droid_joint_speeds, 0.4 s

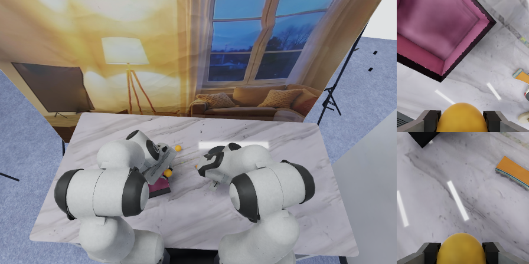R joints -5 7 21 -155 31 155 -37, 369 -102 100, -12 23 -97, 92 -34 -19, 39. L joints -1 -1 0 -151 -40 129 17, 363 143 157, -22 -50 -84, 86 -50 7, 39. Camera -106 -9 1217, 57 1 -82, 5 -100 2

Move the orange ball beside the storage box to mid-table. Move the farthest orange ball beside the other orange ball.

[-0.03, 0.02, 0.14, -0.04, 0.99, 0.00, -1.11, 0.52, -0.18, 0.07, -0.16, -0.13, -0.69, 0.28, -0.08, 0.53]
